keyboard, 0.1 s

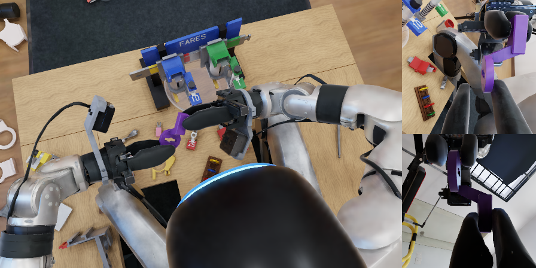R -22 474 134, -90 -30 -31, 42 -75 -50, 11. L -65 521 94, 90 28 32, 42 -75 -51, 21. Camera 942, 0 97 22, 100 0 0

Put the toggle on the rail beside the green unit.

R> x11 L> a7 r1 s2
